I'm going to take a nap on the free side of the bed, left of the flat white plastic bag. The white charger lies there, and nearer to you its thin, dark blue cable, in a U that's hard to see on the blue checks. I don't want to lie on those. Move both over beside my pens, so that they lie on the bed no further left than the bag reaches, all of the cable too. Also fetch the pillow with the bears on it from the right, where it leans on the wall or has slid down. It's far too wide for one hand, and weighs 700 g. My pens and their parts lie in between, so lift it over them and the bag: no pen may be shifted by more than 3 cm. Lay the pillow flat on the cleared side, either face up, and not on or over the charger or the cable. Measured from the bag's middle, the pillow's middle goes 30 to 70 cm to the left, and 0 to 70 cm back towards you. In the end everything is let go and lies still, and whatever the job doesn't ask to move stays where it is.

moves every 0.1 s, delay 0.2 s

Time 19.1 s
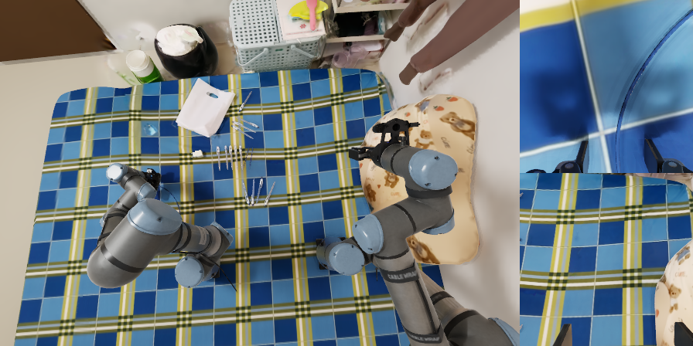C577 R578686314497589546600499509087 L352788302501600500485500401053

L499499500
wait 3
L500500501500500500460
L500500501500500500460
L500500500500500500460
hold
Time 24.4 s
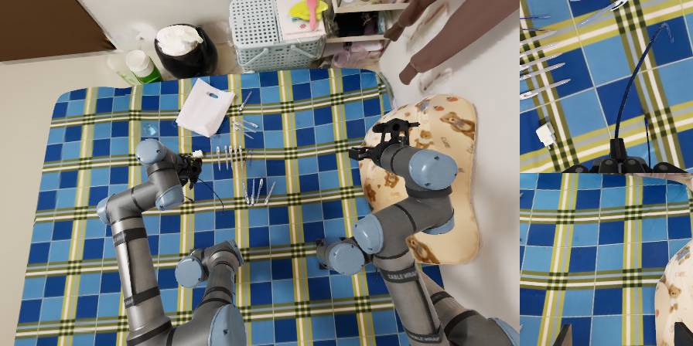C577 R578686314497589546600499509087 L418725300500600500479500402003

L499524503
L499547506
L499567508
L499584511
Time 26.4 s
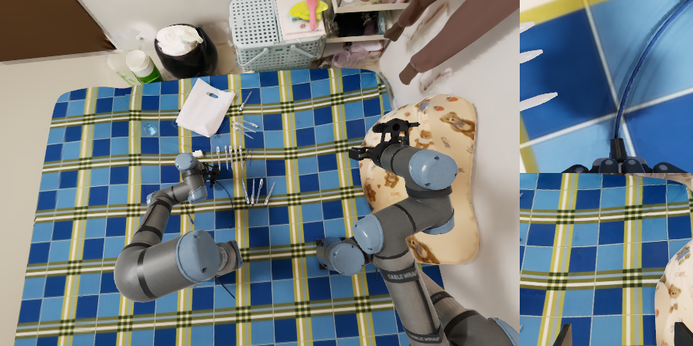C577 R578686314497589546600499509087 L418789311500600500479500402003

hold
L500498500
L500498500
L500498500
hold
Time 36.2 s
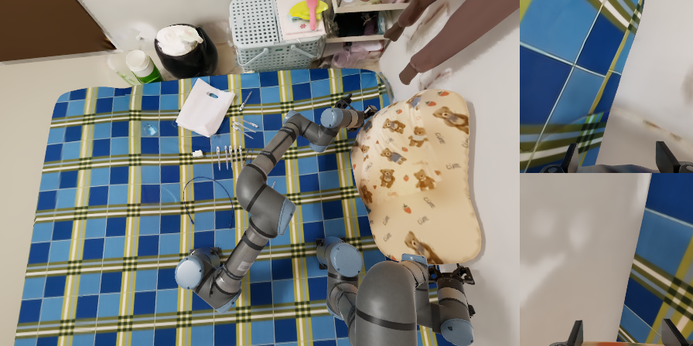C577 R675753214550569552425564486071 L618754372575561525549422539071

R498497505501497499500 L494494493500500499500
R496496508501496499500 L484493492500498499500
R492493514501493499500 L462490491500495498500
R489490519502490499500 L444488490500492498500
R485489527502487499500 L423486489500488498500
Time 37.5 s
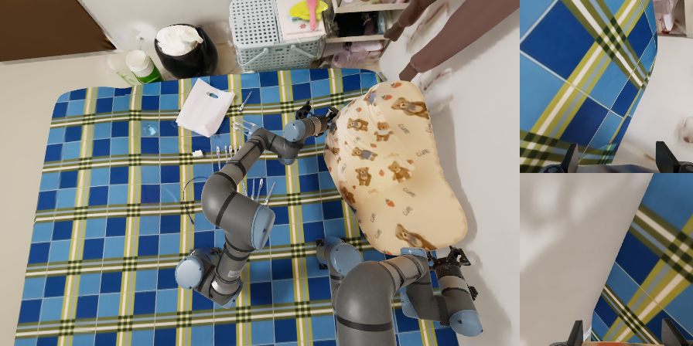C577 R666747235532570563431563465071 L567749370565562545537423552071

R468487584494479506500 L386490495493480505500
R464489586493479506500 L385492493492480505500
R460490587493479506500 L385494492492480506500
R454493587492479506500 L385496489491481506500
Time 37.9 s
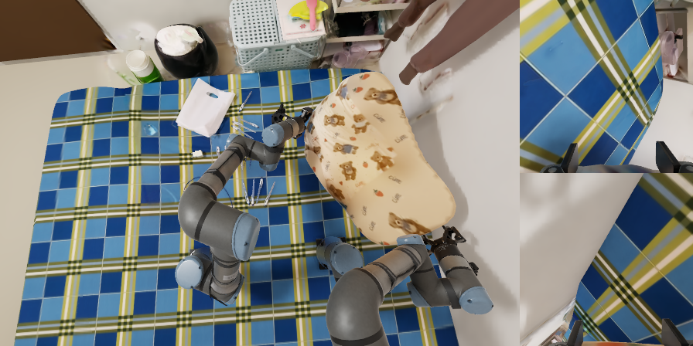C577 R658744256516575564436558449071 L535746370552567552530428563071

R450495586491480506500 L385498488491481506500
R445498586490480507500 L386500485489481506500
R441500586489480507500 L386502484488481507500
R437502586487480508500 L387502482487481507500
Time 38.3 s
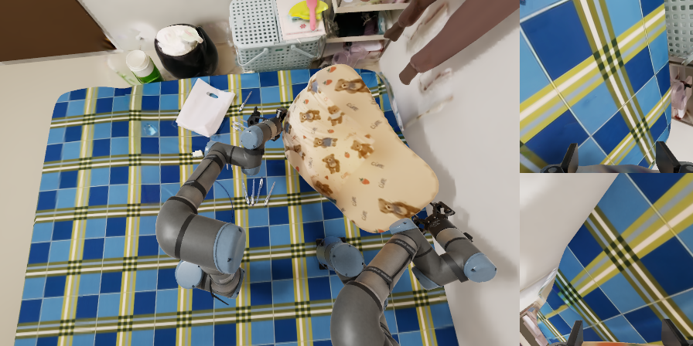C577 R649743274503579561442551436071 L510746369541573555523434571071

R433503586486480508500 L387503481486481507500
R429504586485480507500 L388503479485482507500
R425505585485481507500 L388503478485482506500
R420505583485481506500 L388504476485482505500
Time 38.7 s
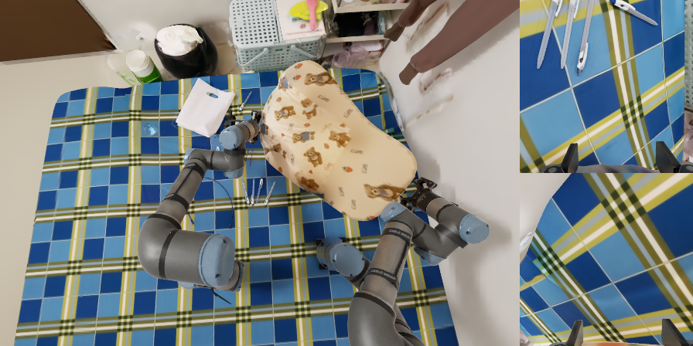C577 R634743295489585551451540422071 L482747366527581552514443581071

R416505581485481505500 L388504474485482505500
R412505579486481504500 L390504472485482504500
R409505576486482504500 L391504471486482503500
R406505573487482503500 L393504470486483502500
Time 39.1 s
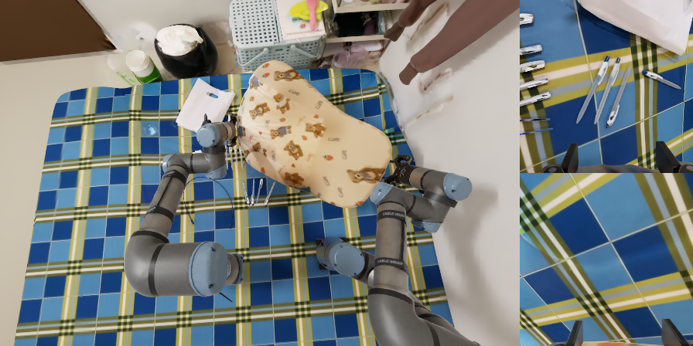C577 R616745315478590537462527411071 L455748361515588544504455589071

R404505571487483503500 L395504470487483501500
R402505568488483502500 L397504470488484501500
R401505565488484501500 L399505470488485500500
R406504558490485501500 L407505472490486500500
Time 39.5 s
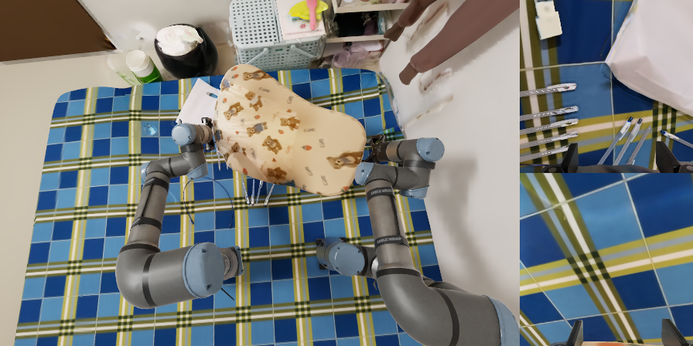C577 R591746335471593521477515404071 L425749353507594535490466594071

R411504552491487501500 L415504474491488500500
R426503541493489501500 L432502479493490500500
R440502532494492500500 L446501483495492500500
R459501521496494500500 L465500489497495499500
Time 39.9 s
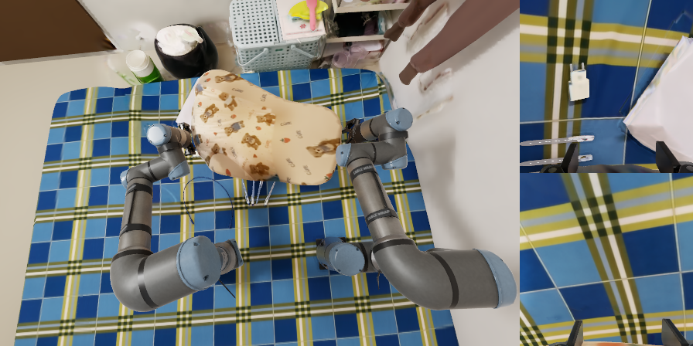C577 R571748347469594510488507401071 L404751347503596527480474594071

R474500513498496500500 L480500493498497499500
R485500507 L491499497
R491499504 L497498499
R494499502
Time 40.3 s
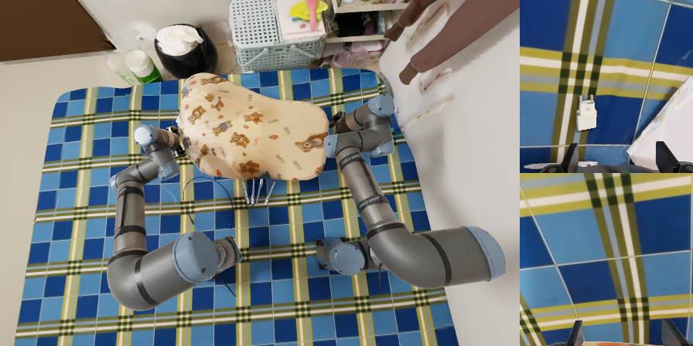C577 R564748351469595507491504400071 L397751345502597525476476594071

R496499501 L502499500
R496499501 L502499500
R497499501 L502499501
R497499501 L503499501
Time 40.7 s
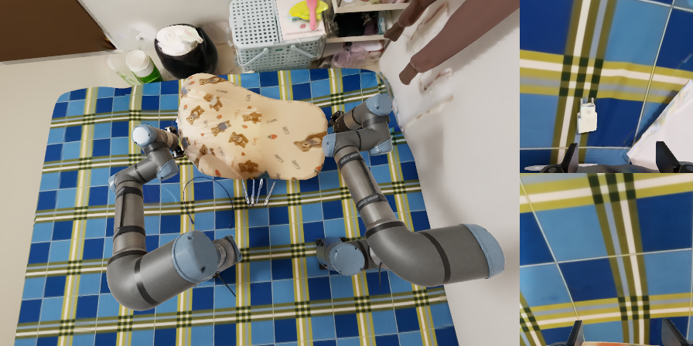C577 R563748352469595507492504400071 L396751345502597525476476594071

R486499502 L493499499
R476499504 L483499498500499500500
R455499506500498501500 L463499495
R437499509500497501500 L446499493500498500500
R417500511500496502500 L426499489500497500500
R402501512499495502500 L411500486500496499500
R391502511499494502500 L401500483500495499500
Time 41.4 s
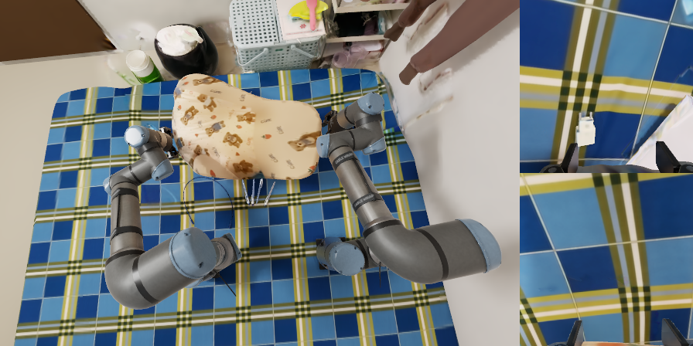C577 R550748354468595506494504400071 L383751343501597525474476594071

R385502510499494501500 L396501481499495499500
R382503508499494501500 L393501479499495500500
R381503507500494501500 L392502478499495500500
R380503505500495501500 L391502477499495500500
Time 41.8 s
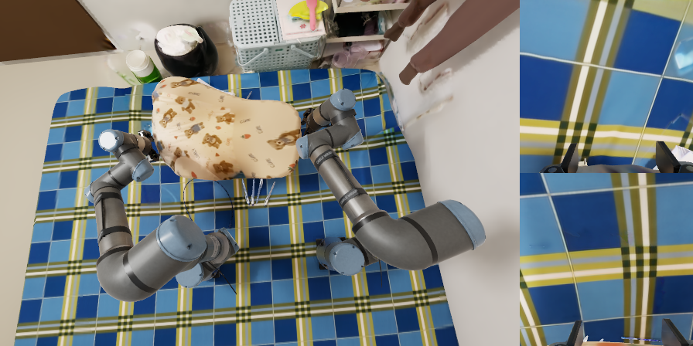C577 R528749356468595504498503400071 L361751340500597524471477593071

R379504504500495501500 L391503476500495500500
R379504502500495502500 L391503475500496500500
R379505501500495502500 L391503475500496500500
R379505499499495502500 L391503474500496500500
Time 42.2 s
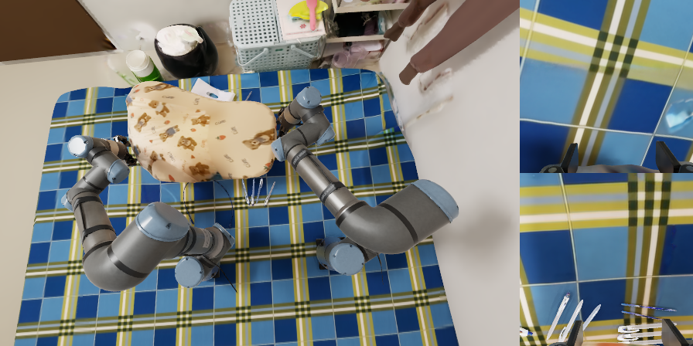C577 R500751358468595502502503400071 L334752334499597524467477592071

R379505497499495502500 L391503474499496499500
R379505494499495501500 L391504472499496499500
R380505491499495501500 L391504471499496500500
R380506487499495501500 L392504467499496500500
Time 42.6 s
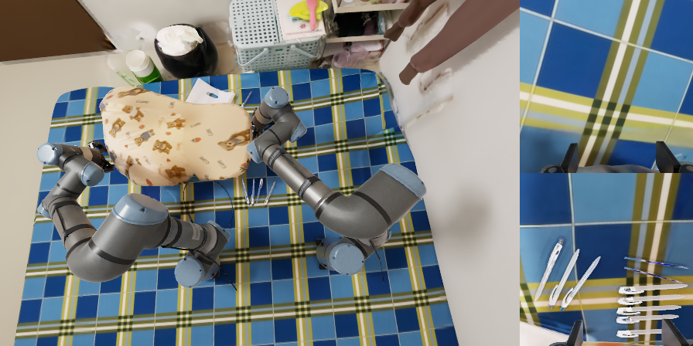C577 R472752358467594500505502400071 L307752328497597523464478590071

R381507484499496501500 L393504465500496500500
R382507480499496502500 L394504462500496500500
R383508476499496502500 L394504459500497500500
R384509472500496502500 L396505456500497500500
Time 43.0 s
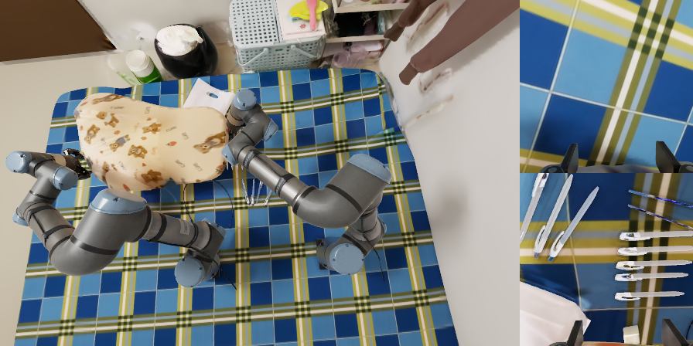C577 R441754355466594498509501400071 L277753319496597522460478589071

R385510469500496501500 L396506454499497500500
R387511466500496501500 L398508451499497500500
R388512463499496501500 L399510449499497500500
R390514459499496501500 L402512445500497500500
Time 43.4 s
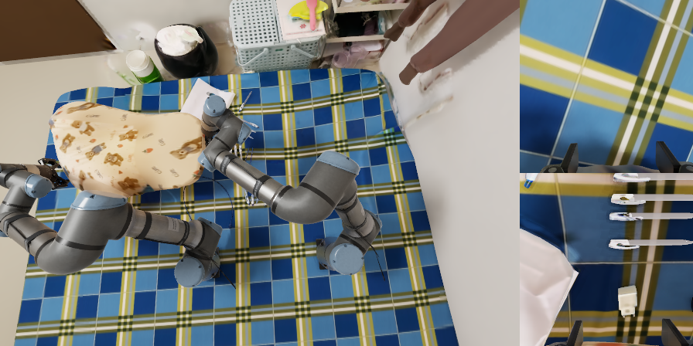C577 R414757349466594497512501401071 L252755308495598522458478588071

R392515455499497501500 L403515442
R398522450500497501500 L409522438500497500500
R404527445500497501500 L414528436
R422538448 L431539441
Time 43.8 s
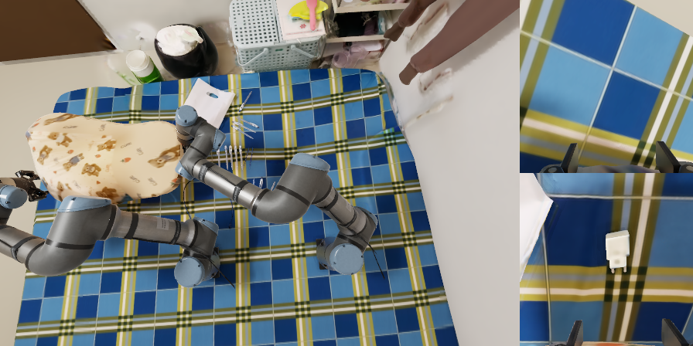C577 R388761339466594495515501401071 L227758294494598521456478587071

R437546452 L446549448
R457546464 L465549463
R472543475 L480547476
R483531484 L490534488
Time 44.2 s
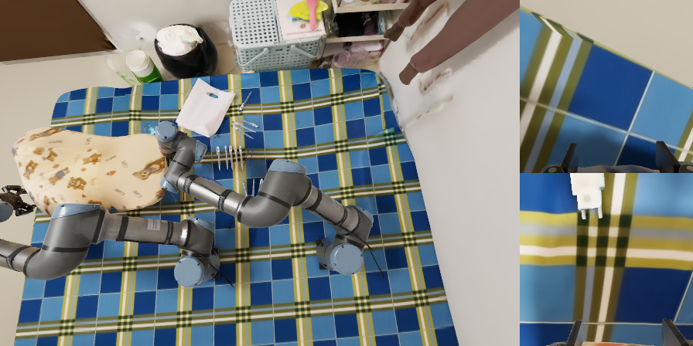C577 R373771328466594495516501401071 L213768281493598521455478587071

R489519491 L496522495
R493511494 L500513499
R495505495 L502508501
R496501496 L502505501
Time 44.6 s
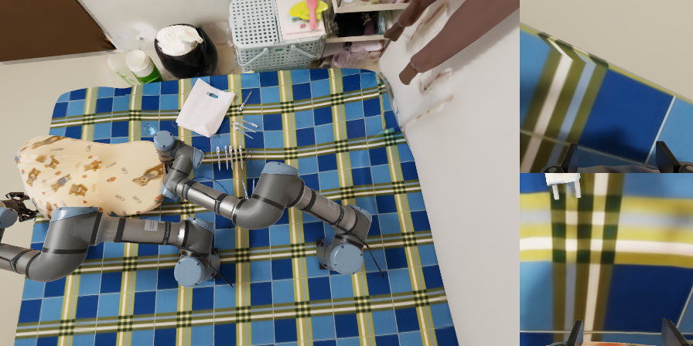C577 R371777326466594495516501401071 L210774278493598521455478586071

R496500496 L503503502
R496499497 L503503502
R496499497 L503502502
R496499497 L503502502
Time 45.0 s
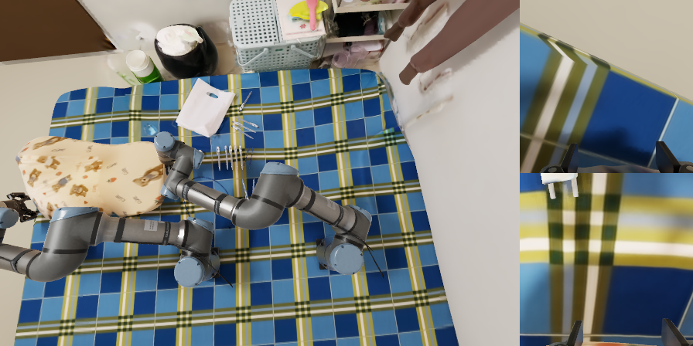C577 R371778326466594495516501401071 L210775278493598521455478586071

R496499497 L503503502
R496500497 L503504502
R496501497 L503505502
R496502497 L503506502
R496501497 L503505502
R496502497 L503505503
R496502497 L503505503
R496502497 L503506503
R497503497 L503506503
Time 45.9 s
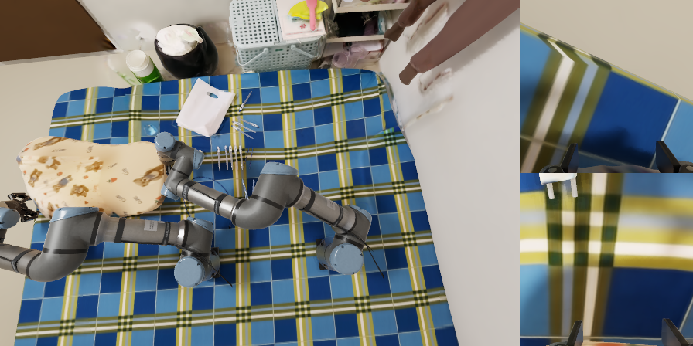C577 R370779326466594495516501401071 L210776278493598521455478586071

R497502497 L503505503
R497502497 L503505503
R497502497 L503505502
R496502497 L503506502
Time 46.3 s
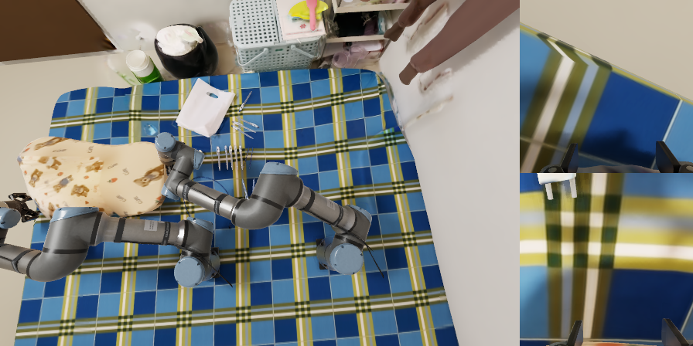C577 R370780326466594495516501401071 L210776278493598521455478586071

R496503497 L503506502
R496502497 L503505502
R496502497 L503505503
R496502497 L503505503
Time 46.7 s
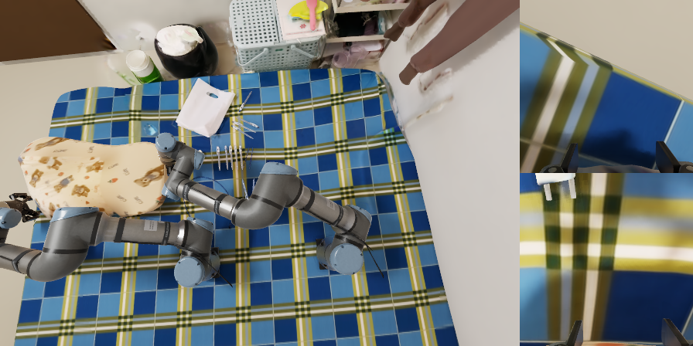C577 R370781326466594495516501401071 L210777278493598521455478586071

R496502497 L503506503
R497503497 L503506502
R497502497 L503506502
R500500500 L500500500500500500500
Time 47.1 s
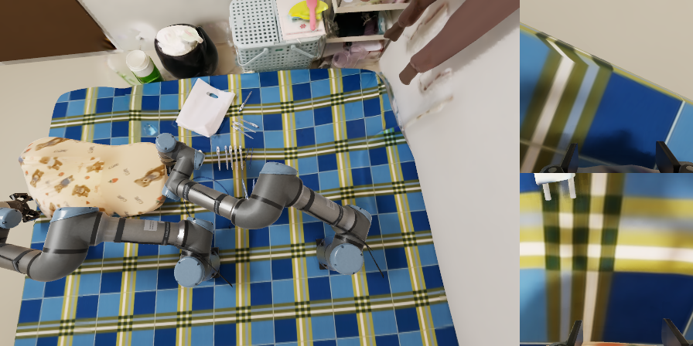C577 R370781326466594495516501401071 L210778278493598521455478586071

L500500500
R501500500 L499500500
R502499500 L498500499
R502498501 L498500499
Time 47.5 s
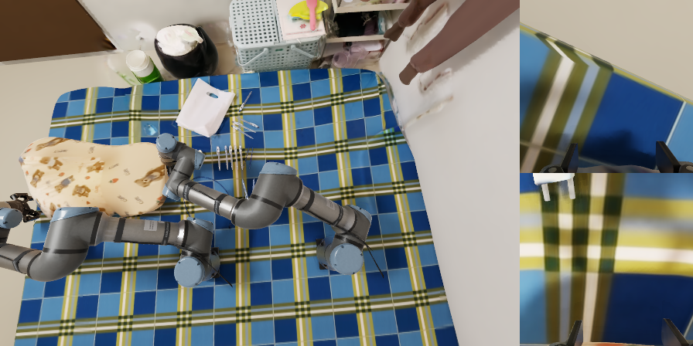C577 R371782326466594495516501401071 L210778278493598521455478586071

R503497501 L497500499
R503496502 L498500499
R503496502
R502497502
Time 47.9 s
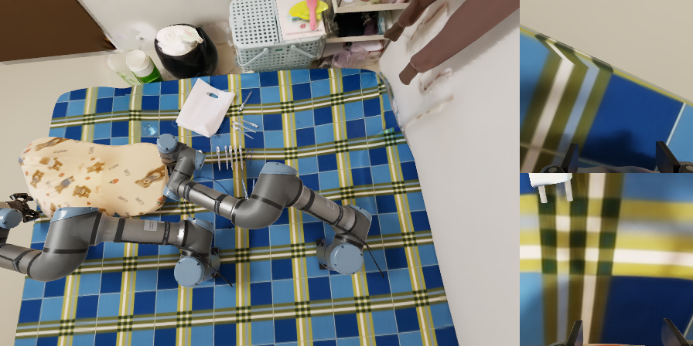C577 R371782326466594495517501401070 L210778278493598521455478587071

R501497502
R501497502
R500497502
R500497502
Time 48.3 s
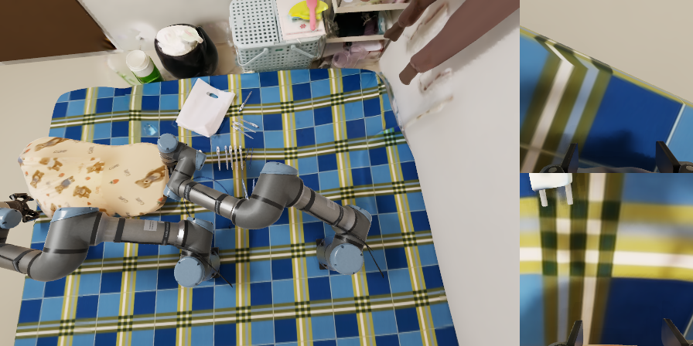C577 R372782326465594495517501401070 L209778278493598521455478587071

R500498501
hold
hold
hold
hold
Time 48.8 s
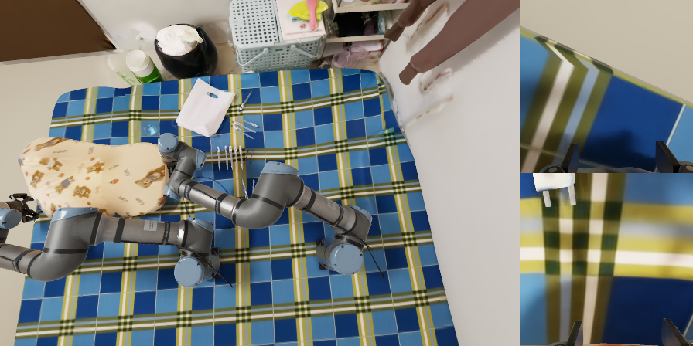C577 R372781326465593495517501401070 L209778278493598521455478586071

hold
R506497501 L496499498
R512494503 L491498495
R518482505 L489491494
R523470507 L488484493
R528458510 L488473494
R532450513 L489463494
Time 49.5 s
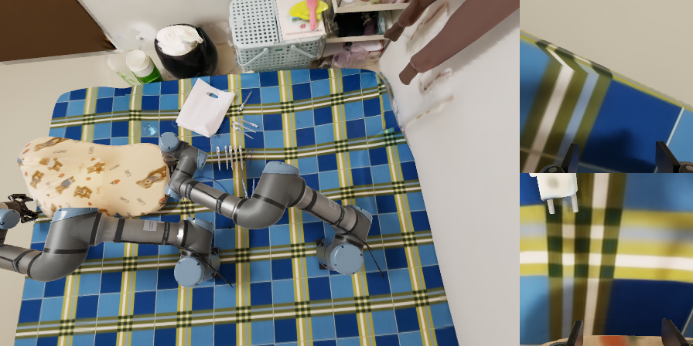C577 R374779327465593495517501401070 L207777277493598521455478586071

R538445521 L490455495
R544442527 L491450495
R550438535 L493444496502500506500
R556436540 L495439498504500512500
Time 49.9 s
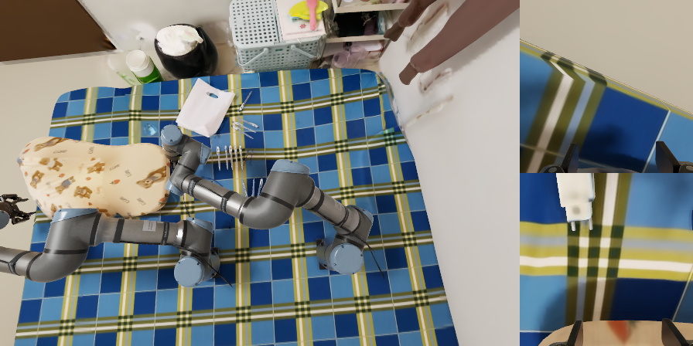C577 R383764332465593495517501401070 L205766276493598521455478586071

R559434543 L497433499506500518500
R561432545 L498426500507500521500
R560434544 L500429500507500521500
R558435543 L501433501506500520500
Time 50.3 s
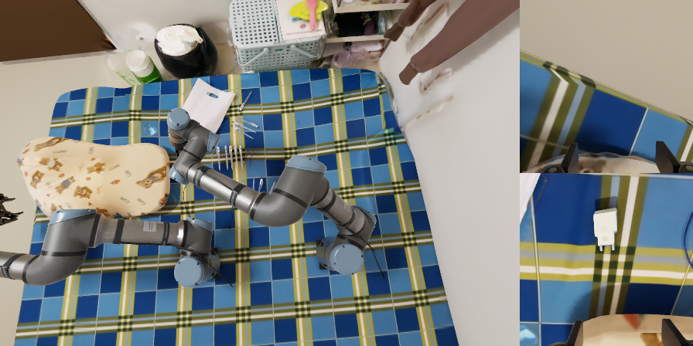C577 R397749342465593495517501401070 L203752275481595525458469585071

R549445537 L501444500505500516500
R540455530 L501455500504500513500
R527470520 L501469500503500509500
R517481512 L501480500501500505500
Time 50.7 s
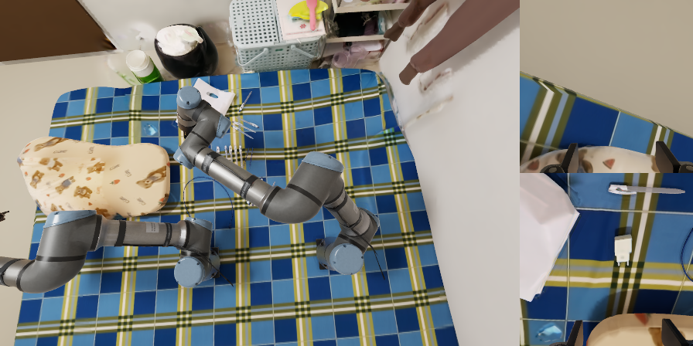C577 R408736350465593495517501401070 L203739276469591529462460584071

R509490507 L501488500501500503500
R504495503 L500493500
R502498502 L500495500
L500496500
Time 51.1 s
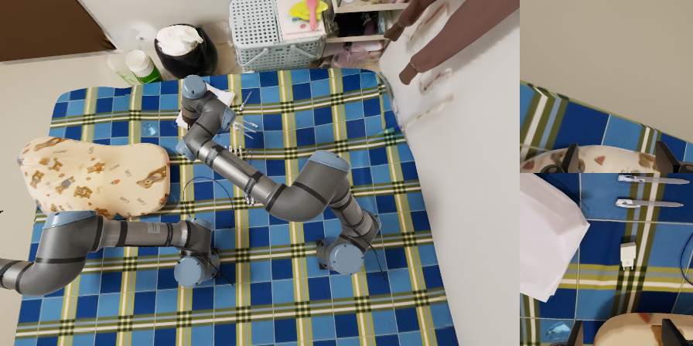C577 R412732353465593495517501401070 L204735276466589530464458583071

L500497499
hold
hold
hold
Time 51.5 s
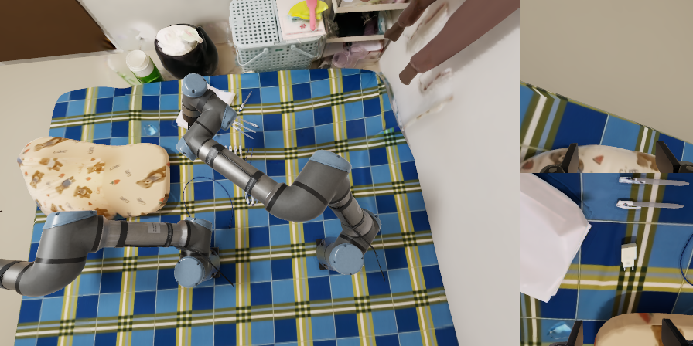C577 R413731353465593495517501401070 L204734276465589530464457583071

hold
hold
hold
hold
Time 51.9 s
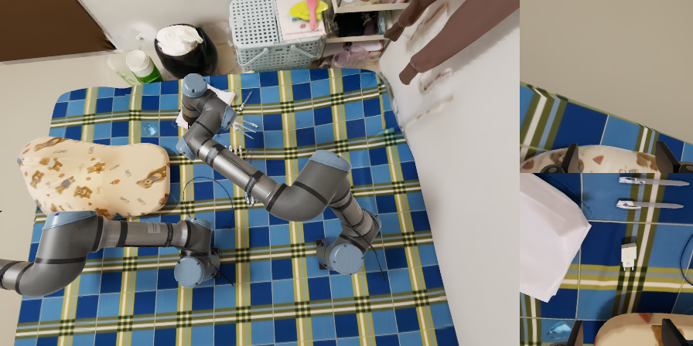C577 R413731353465593495517501401070 L204734275465589530464457583071

hold
hold
hold
hold
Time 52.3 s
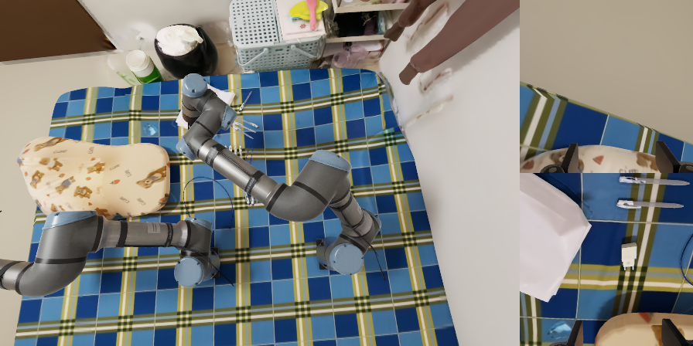C577 R412731354465593495516501401070 L204734275465589530464457583071

hold
hold
hold
hold
